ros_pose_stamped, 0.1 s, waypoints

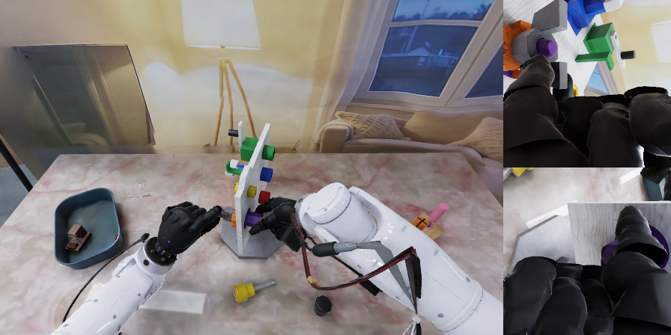R 454 -11 176, 0 98 -20, -53 17 83, 8, tips 4 -134 173, -12 -169 182, -18 -134 104, -4 -136 98, 14 -135 95. L 455 60 201, 22 -96 -19, 36 -10 93, 7, tips 20 144 189, 16 162 177, 1 131 108, 14 131 99, 30 132 94. Camera 91 -13 720, 71 0 -71, 1 -100 0
right_pose: {position: {x: 0.4544, y: -0.0114, z: 0.1761}, orientation: {x: -0.212, y: 0.744, z: 0.609, w: 0.173}}
right_gripper: {position: 0.0077}
right_thumb: {thumb_x: 0.0040, thumb_y: -0.1344, thumb_z: 0.1730}
right_index: {index_x: -0.0122, index_y: -0.1693, index_z: 0.1815}
right_middle: {middle_x: -0.0178, middle_y: -0.1342, middle_z: 0.1043}
right_ring: {ring_x: -0.0040, ring_y: -0.1360, ring_z: 0.0980}
right_little: {little_x: 0.0136, little_y: -0.1346, little_z: 0.0953}
left_pose: {position: {x: 0.4553, y: 0.0596, z: 0.2013}, orientation: {x: 0.742, y: 0.213, z: -0.031, w: 0.635}}
left_gripper: {position: 0.0067}
left_thumb: {thumb_x: 0.0197, thumb_y: 0.1439, thumb_z: 0.1890}
left_index: {index_x: 0.0159, index_y: 0.1620, index_z: 0.1765}
left_middle: {middle_x: 0.0008, middle_y: 0.1307, middle_z: 0.1083}
left_ring: {ring_x: 0.0139, ring_y: 0.1308, ring_z: 0.0987}
left_little: {little_x: 0.0301, little_y: 0.1317, little_z: 0.0941}

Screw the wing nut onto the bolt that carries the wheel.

right_pose: {position: {x: 0.4542, y: -0.0068, z: 0.1768}, orientation: {x: -0.215, y: 0.742, z: 0.611, w: 0.173}}
right_gripper: {position: 0.0000}
right_index: {index_x: -0.0131, index_y: -0.1707, index_z: 0.1823}
left_pose: {position: {x: 0.4553, y: 0.0596, z: 0.2013}, orientation: {x: 0.742, y: 0.215, z: -0.030, w: 0.634}}
left_gripper: {position: 0.0000}
left_thumb: {thumb_x: 0.0201, thumb_y: 0.1445, thumb_z: 0.1886}
